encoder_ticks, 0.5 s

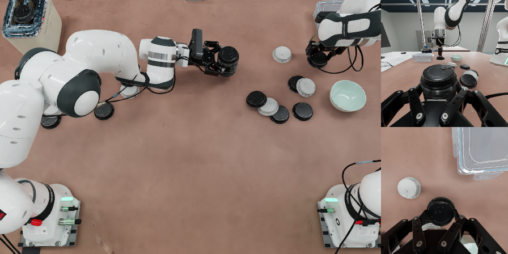R joints 3 24 -1 -120 2 145 0, 584 -504 65, 1 1 -100, 2 -100 -1, 76. L joints -36 57 -6 -79 -108 130 139, 552 -128 102, 1 -97 -22, -100 -1 0, 84. Camera -97 15 1034, 36 1 -93, 0 -100 -1
2078,2321,2040,677,2075,3694,2044,76,1634,2702,1985,1144,816,3526,3635,84

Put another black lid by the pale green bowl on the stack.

2160,2254,2048,670,2064,3629,2193,36,1634,2702,1985,1144,816,3526,3635,73
